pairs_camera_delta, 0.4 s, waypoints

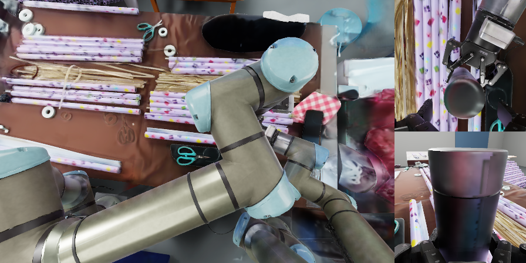R 150 -32 675, -79 -39 48, 49 -87 10, 66. L 144 -50 541, 5 16 99, -10 98 -15, 88. Camera 820, -5 -15 -99

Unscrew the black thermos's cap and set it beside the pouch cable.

R: position x=-1 y=+1 z=+1 rotation rx=-0.2 ry=-0.1 rz=-0.1 grip=-41 | L: position x=-2 y=+0 z=+12
